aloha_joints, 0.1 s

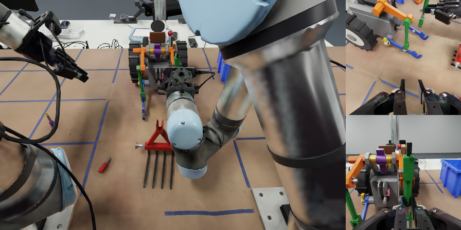R joints 130 -51 133 -245 -129 12, 447 -49 163, 97 -1 -24, -1 -100 0, 13. L joints -65 -74 -132 -69 54 94, 414 244 212, 21 -57 -79, -93 -38 3, 24. Camera -127 -1 562, 71 -5 -70, -5 -100 1
[-1.127, -1.285, -2.296, -1.201, 0.936, 1.647, 0.28, 2.269, -0.895, 2.329, -4.267, -2.253, 0.211, 0.15]

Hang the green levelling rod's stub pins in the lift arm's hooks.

[-1.127, -1.285, -2.296, -1.201, 0.936, 1.647, 0.27, 2.261, -0.895, 2.323, -4.261, -2.246, 0.210, 0.00]
